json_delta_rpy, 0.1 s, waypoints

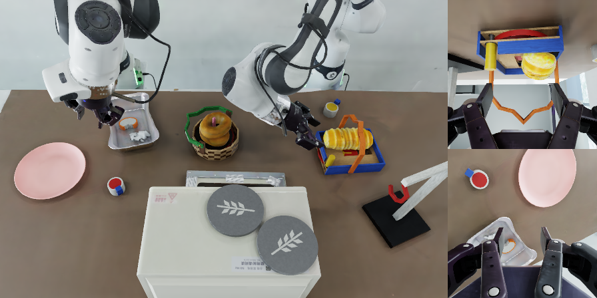R 499 -327 250, -21 -32 -92, -25 -90 36, 47. L 428 275 105, 0 80 -60, -100 1 2, 75. Camera 1059 -40 887, -59 4 -80, 2 100 3

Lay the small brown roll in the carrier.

{"right": {"position": {"x": -0.6, "y": 0.3, "z": 0.1}, "rotation": {"roll": -0.1, "pitch": -0.1, "yaw": 0.3}, "grip": 0.54}, "left": {"position": {"x": 47.2, "y": -64.4, "z": 17.9}, "rotation": {"roll": -11.2, "pitch": 6.5, "yaw": -20.7}}}
